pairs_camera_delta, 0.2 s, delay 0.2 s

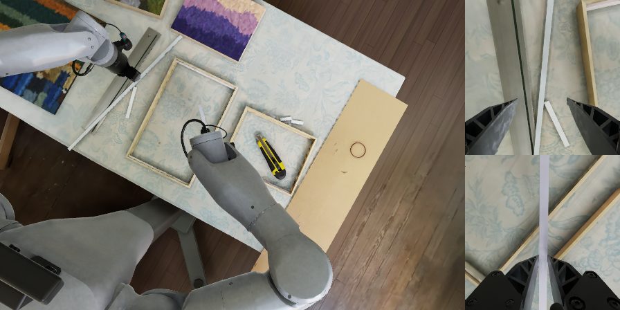R -65 -8 883, -4 -2 100, 96 -27 3, 9. L -342 -269 903, 6 4 100, 79 60 -7, 64. Camera 960, 0 -5 -100

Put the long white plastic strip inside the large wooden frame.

R: position x=-48 y=-47 z=+2 rotation rx=+0.2 ry=+0.7 rz=+7.9 grip=-9 | L: position x=-40 y=-21 z=+4 rotation rx=-1.0 ry=-3.1 rz=-4.2 grip=+1
